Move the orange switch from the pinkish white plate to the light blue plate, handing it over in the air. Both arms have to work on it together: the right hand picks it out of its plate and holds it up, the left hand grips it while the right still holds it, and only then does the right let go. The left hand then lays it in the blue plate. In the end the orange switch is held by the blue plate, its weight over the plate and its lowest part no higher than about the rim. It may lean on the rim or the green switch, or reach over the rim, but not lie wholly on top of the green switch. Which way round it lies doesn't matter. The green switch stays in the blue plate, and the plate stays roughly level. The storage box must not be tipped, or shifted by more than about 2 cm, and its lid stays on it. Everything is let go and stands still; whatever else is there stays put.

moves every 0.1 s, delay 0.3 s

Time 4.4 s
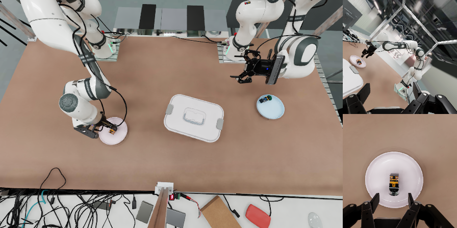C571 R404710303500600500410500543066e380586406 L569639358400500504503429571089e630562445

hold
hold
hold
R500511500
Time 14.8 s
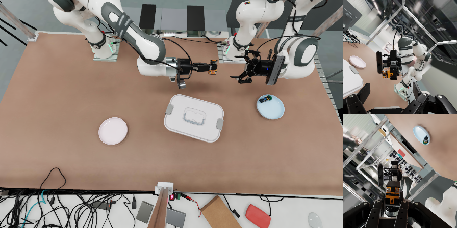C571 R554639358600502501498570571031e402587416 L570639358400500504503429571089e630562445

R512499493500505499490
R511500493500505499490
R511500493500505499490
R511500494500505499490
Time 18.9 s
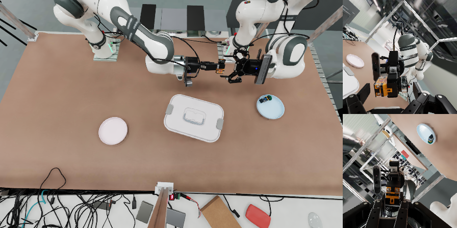C571 R562639358600500496503571571031e407591415 L557639359400503506502430571089e628562446

L498499500501499501460
L499498500500499501460
L500498500500500501460
L500498501500500501460
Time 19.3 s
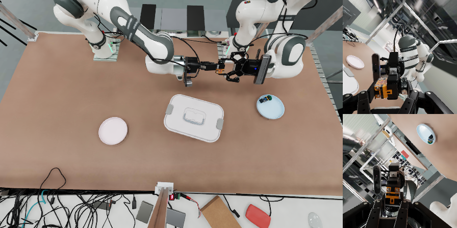C571 R562639358600500496503571571031e407591415 L556639358400501504502429571066e628562447

hold
hold
hold
hold
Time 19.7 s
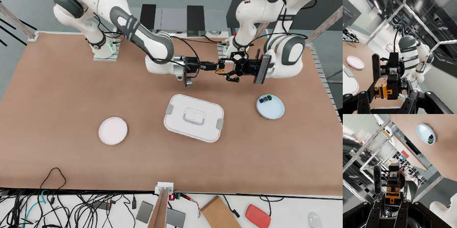C571 R562639358600500496503571571031e407591415 L556639358400501504502429570066e628562447

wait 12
R501501499
R501501499500500500531
R501502499500500501531
R501501499500500501531
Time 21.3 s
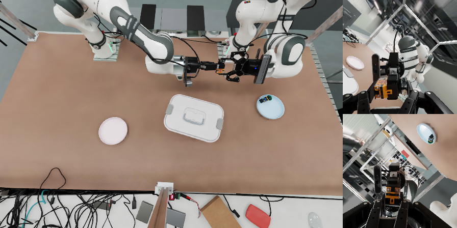C571 R562639358600500496503571571031e407591415 L556638358400501504502429570066e628562447

R501501499500500500523 L500502498
R502500501500500500511 L502504496
R502499501 L502504496
R502499501 L502504496
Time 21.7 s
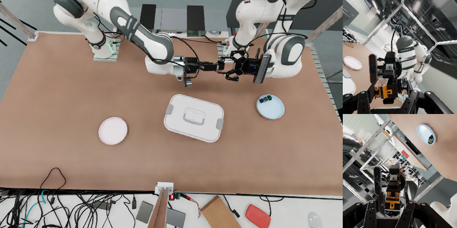C571 R562639358600500496503571571056e407591415 L556638359400499505504429570066e628562447

L502504496
L502503497
L501502498
hold
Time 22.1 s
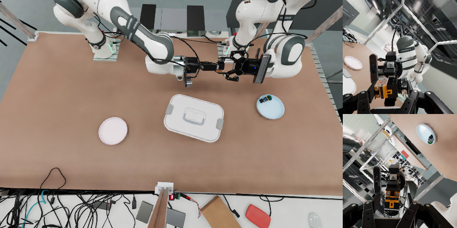C571 R562639358600500496503571570062e407591415 L556638359400500505504429570066e628562447

hold
R490501500500500500527 L511500499
R479501501500500500527 L522500498
R465500501500500500526 L536501498
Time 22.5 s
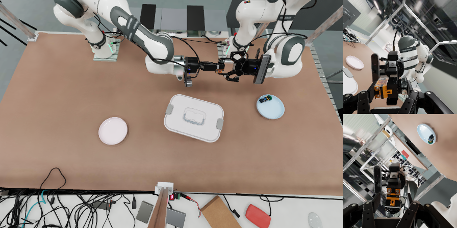C571 R562639358600500496503571570062e407591415 L556639359400500504502429570066e628562447

R452499503500500500513 L545501499500500499490
R444496507 L549504499502499497490
R440495510 L548508498503499494490
R445495513 L546511498505498491490
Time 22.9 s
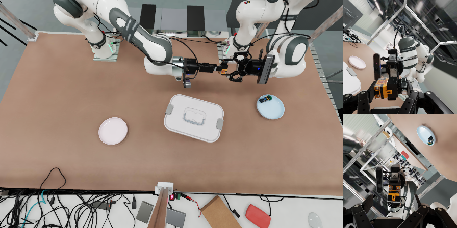C571 R559640357600500496503570571088e405590415 L562639358400501502501429570066e629562447

R452496514 L544512497507496489490
R466497513 L544514495509494486490
R477497512 L543516495510493483490
R484497510 L543516495510492482490
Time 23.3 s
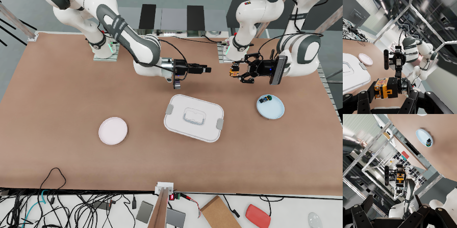C571 R547640356600500496503570571089e398584417 L576643356400507499494428569066e631561448

R488496509 L543516496511492481490
R489496507 L543518496511492481490
R489497506 L543519496511491481490
R491498504 L543520495511491482490
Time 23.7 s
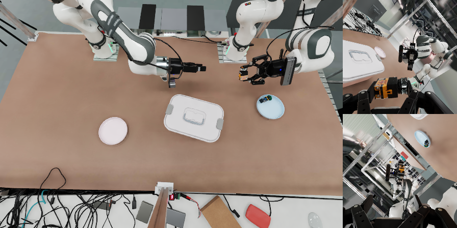C571 R542640357600501496502570571089e395580419 L589649354403524492476425562066e631561452

R495499503 L542521494511491482490
R498499501 L542522494511491482490
L542522494511491482490
R503500499 L541522494511491481490
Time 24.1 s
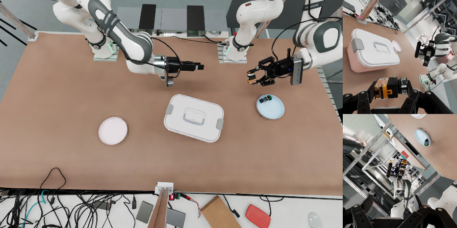C571 R540639359600500496503571571089e393579421 L602655352411543486456426551066e631561457

R503501499 L541522494511491481490
R503501498 L540522493511491481490
R502501498 L540522493511491481490
R502501498 L541523493511491482490
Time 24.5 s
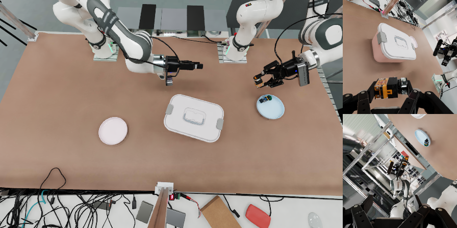C571 R539639359600500496503571570089e393578421 L615663350422560482438432539066e630561459

R502501498 L541523493511491482490
R502501498 L541525493511491482490
R502501498 L541527492512491482490
R502501498 L541529491512491482490
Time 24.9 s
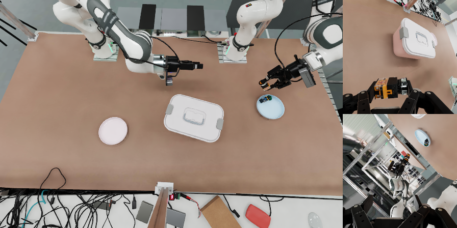C571 R539639359600500496503571570089e393578421 L627670349437576481422443527066e629561459

R502501498 L541532489512491482490
R502500498 L542534488513491482490
R502500498 L542536488513491483490
R502500499 L541537487513491483490
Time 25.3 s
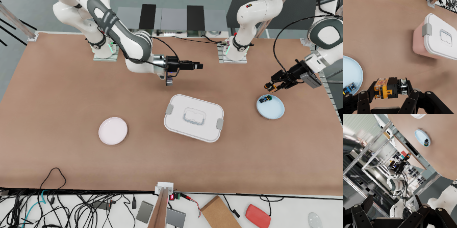C571 R539639359600500496503571571089e393578421 L640675348455588482411457514066e629561457

L541537487512491483490
L540538487512491483490
L539539487511491484490
L537541487510492486490
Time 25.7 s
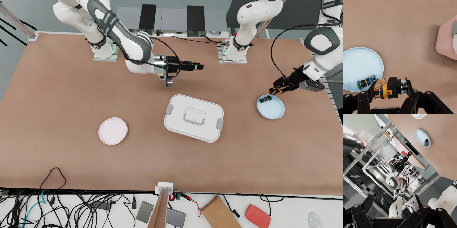C571 R540639359600500496503571571089e393579421 L652683346475596487403475501066e630561451

L535542487509493488490
L526534489508496492490
L522533490506497495490
L519531491505498497490
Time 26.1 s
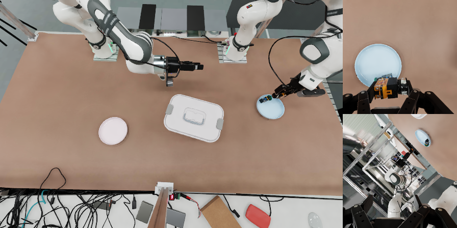C571 R540639359600500496503571571089e393579421 L663692344492600494401492491066e632562443

L519530492504498497490
L516526494504498497490
L513525495504499498490
L510523495504499499490
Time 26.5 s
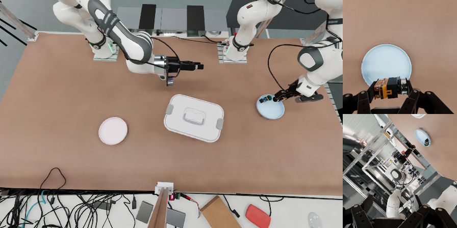C571 R540639359600500496503571571089e393579421 L669700343498600497401498487066e635564435

L509522496503500499490
L509521496503500499490
L509521497503500499490
L509521497503500499490
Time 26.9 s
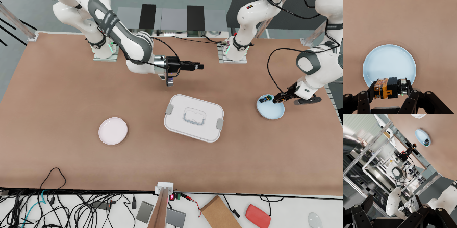C571 R540639359600500496503571571089e393579421 L671704342499600498401499486066e637566431

L509521497503500499490
L508518497503500499490
L507516497503500499490
L506513497
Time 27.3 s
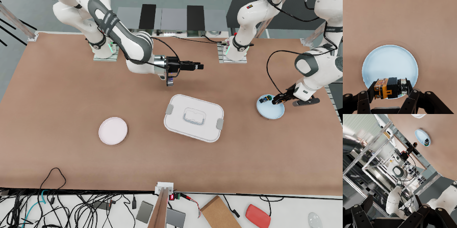C571 R540639359600500496503571571089e393579421 L672707342500600498401499486066e638567429

L506511498
L506511498
L505511498
L504510498
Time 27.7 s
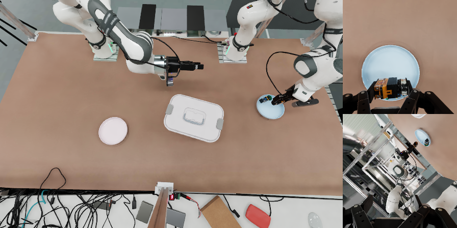C571 R540639359600500496503571571089e393579421 L672709341500600498401499486066e639567427

L503508499
L502505499
hold
L500498501
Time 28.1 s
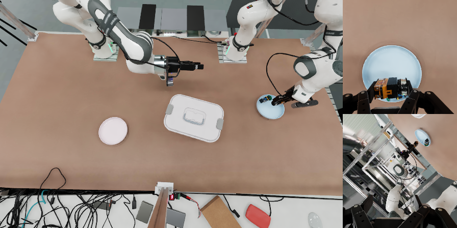C571 R540639359600500496503571571089e393579421 L673711341501600500401501486066e640568425

L499496502
L499496503
L498497503
L498497503
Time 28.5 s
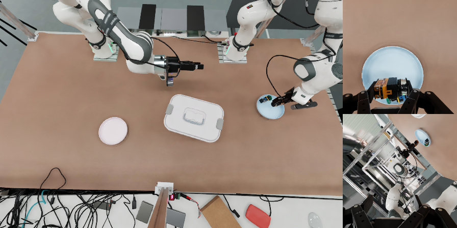C571 R540639359600500496503571571089e393579421 L674712340501600500401501486066e640569423

L498496503
L499496502
L499496502
L499497502
L499497502
L499499502
L499500502
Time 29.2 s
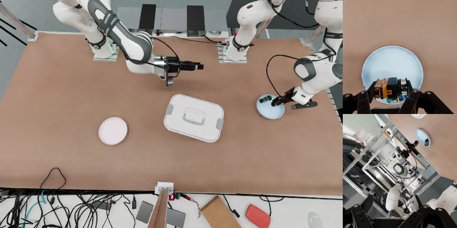C571 R540639359600500496503571571089e393579421 L674712340500600501401501486066e640569424

L499512502
L500524501
L501534499
L503543495
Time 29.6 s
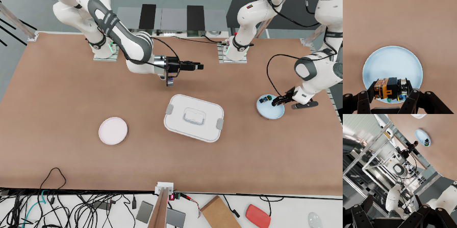C571 R540639359600500496503571571089e393579421 L674711341500600501401501486066e640569424

L503545493
L504543492
L504535492
L504528491
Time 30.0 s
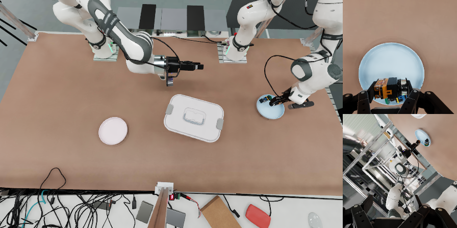C571 R540639359600500496503571571089e393579421 L673717342500600501401501486066e641570422

L504521490
L504517489
L504516489
L504515489
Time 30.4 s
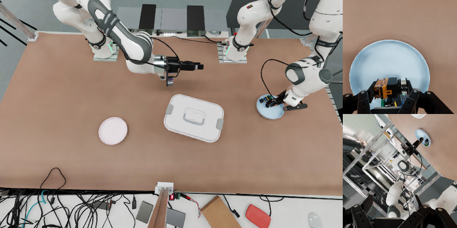C571 R540639359600500496503571571089e393579421 L673725343500600502401500486066e643573417

L504515489
L504514489
L504513489499500500516
L504512489499500500516
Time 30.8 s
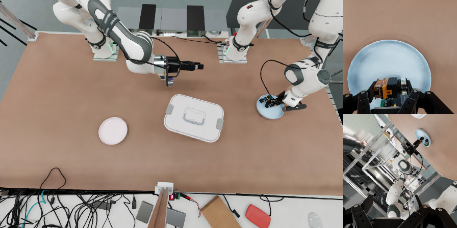C571 R540639359600500496503571571089e393579421 L673726343500600502401501486066e644574416

L504512490499500500516
L503511491499500500514
L502509494
L501506497
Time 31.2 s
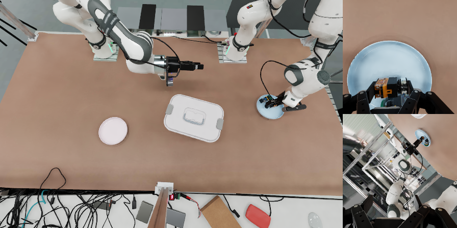C571 R540639359600500496503571570089e393579421 L674727342501600501401501486075e644575415

hold
L499498500
L499496501
L498496501
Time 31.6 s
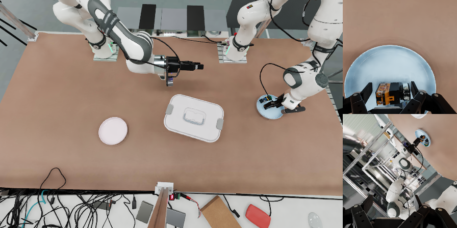C571 R540639359600500496503571570089e393579421 L674730340501600501401501486082e645577412

L498496502
L498485502
L498474502
L498456502
L497442504
L497435506501500501507
L496434507501500501507
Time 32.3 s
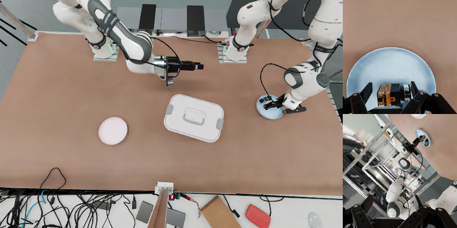C571 R540639359600500496503571570089e393579421 L675728339501600500401501486082e645576413

L496443508501500501507
L496453507
L497471507
L497485506
